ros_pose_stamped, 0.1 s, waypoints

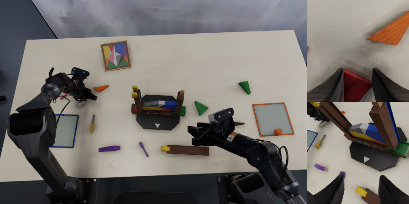R 185 -133 220, 48 59 -65, 36 -81 -46, 38. L 409 309 19, 23 -13 -97, -41 -91 3, 31. Camera 7 6 907, 37 0 -93, -3 -100 -1
right_pose: {position: {x: 0.1850, y: -0.1328, z: 0.2204}, orientation: {x: -0.904, y: -0.105, z: -0.298, w: 0.289}}
right_gripper: {position: 0.0384}
left_pose: {position: {x: 0.4087, y: 0.3093, z: 0.0195}, orientation: {x: 0.969, y: -0.208, z: 0.125, w: 0.041}}
left_gripper: {position: 0.0310}

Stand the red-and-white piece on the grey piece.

right_pose: {position: {x: 0.1871, y: -0.0067, z: 0.1634}, orientation: {x: -0.922, y: 0.050, z: -0.035, w: 0.382}}
right_gripper: {position: 0.0340}
left_pose: {position: {x: 0.3441, y: 0.2440, z: 0.0481}, orientation: {x: 0.987, y: -0.059, z: 0.088, w: 0.119}}
left_gripper: {position: 0.0000}
